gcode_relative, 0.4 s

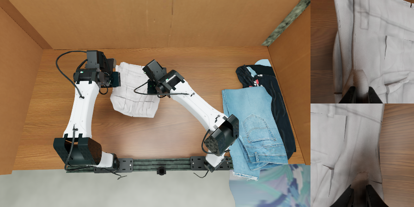R 351 23 201, 35 18 -92, -1 -98 -20, 9. L 389 214 223, 42 -20 -89, -7 -98 19, 9. Camera 11 27 912, 35 0 -94, -2 -100 -1

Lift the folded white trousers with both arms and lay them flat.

T1 G91 G1 X8.6 Y-49.2 Z0.0 A0.2 B0.3 C0.9 S0.0
T2 G91 G1 X5.4 Y-49.5 Z0.2 A0.1 B-0.1 C0.9 S0.0
